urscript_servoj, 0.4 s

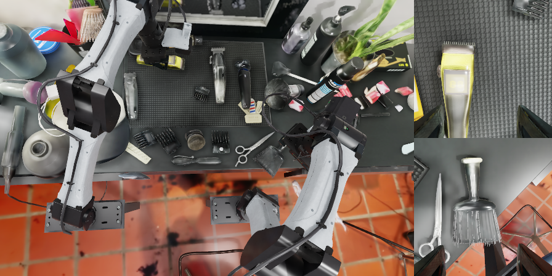R joints -35 67 53 -69 2 13, 160 -348 131, 8 -10 -99, -74 -67 1, 59. L joints -22 146 145 -85 15 72, 448 6 99, -3 -27 -96, -100 7 2, 60. Camera 40 -27 814, 22 -11 -97, -3 -99 11
servoj([-0.6099, 1.1694, 0.9285, -1.2068, 0.0356, 0.2268]) # right
rq_move(101) # right
servoj([-0.3775, 2.5412, 2.5276, -1.4913, 0.2670, 1.2544]) # left
rq_move(99) # left

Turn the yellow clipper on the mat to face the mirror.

rq_move(100) # right
servoj([-0.3331, 2.6011, 2.6442, -1.4899, 0.3017, 1.3128]) # left
